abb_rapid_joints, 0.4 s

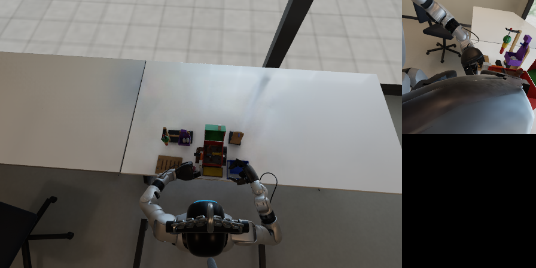R joints 5 -48 -13 -44 24 43 18, 240 -118 205, 3 95 -30, 99 1 12, 34, tips -30 61 135, -29 99 127, -56 38 53. L joints -37 39 -58 32 89 -22 57, 290 63 16, 28 -31 -91, -20 -94 27, 12, tips 28 73 126, 28 92 123, 58 42 50. Camera 26 15 1137, 40 1 -92, 3 -100 0
T_ROB_R: MoveAbsJ [4.7,-48.0,-12.6,-44.4,23.8,43.2,18.0], vmax, fine, tool0;
T_ROB_R: g_MoveTo 33.6;
T_ROB_R: Set_thumb [-29.9,60.8,134.7];
T_ROB_R: Set_index [-29.5,98.7,126.6];
T_ROB_R: Set_middle [-56.1,38.5,53.1];
T_ROB_L: MoveAbsJ [-37.4,39.3,-58.5,32.0,88.5,-22.0,57.2], vmax, fine, tool0;
T_ROB_L: g_MoveTo 12.3;
T_ROB_L: Set_thumb [28.0,73.0,126.0];
T_ROB_L: Set_index [28.1,92.2,122.5];
T_ROB_L: Set_middle [58.3,42.5,50.4];

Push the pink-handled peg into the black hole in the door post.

T_ROB_R: MoveAbsJ [5.8,-29.9,11.6,-25.8,-8.8,-14.8,1.4], vmax, fine, tool0;
T_ROB_R: g_MoveTo 28.7;
T_ROB_R: Set_middle [-56.1,38.5,53.0];
T_ROB_L: MoveAbsJ [-19.4,52.5,-45.9,-0.3,56.2,-22.0,26.9], vmax, fine, tool0;
T_ROB_L: g_MoveTo 0.0;
T_ROB_L: Set_index [28.1,92.3,122.5];
